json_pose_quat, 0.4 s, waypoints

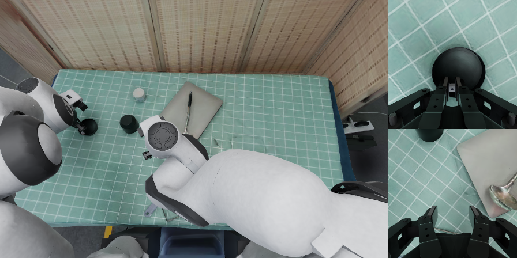R 377 124 126, 18 15 -97, 53 -85 -4, 48. L 497 500 28, 0 -1 -100, -62 -79 0, 9. Camera 164 6 885, 36 0 -93, 2 -100 1
{"right": {"position": [0.377, 0.124, 0.126], "rotation": [0.050, -0.955, -0.273, -0.107], "gripper": 0.048}, "left": {"position": [0.497, 0.500, 0.028], "rotation": [0.003, 0.945, -0.326, 0.000], "gripper": 0.009}}

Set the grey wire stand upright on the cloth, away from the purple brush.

{"right": {"position": [0.270, 0.000, 0.136], "rotation": [0.003, -0.988, -0.155, -0.012]}, "left": {"gripper": 0.000}}
